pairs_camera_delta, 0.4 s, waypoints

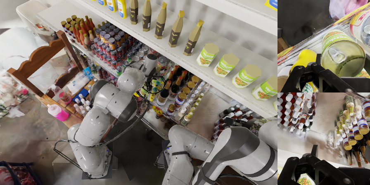R 430 135 628, 19 5 98, -94 -28 20, 89. L 61 -46 1228, -7 54 84, -32 -81 49, 78. Camera 1275, 1 -48 -88

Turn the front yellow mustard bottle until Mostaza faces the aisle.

R: position x=+1 y=+0 z=+0 rotation rx=+0.1 ry=+0.0 rz=+0.1 | L: position x=-2 y=-1 z=+3 rotation rx=-0.1 ry=-0.1 rz=+0.2 grip=+11
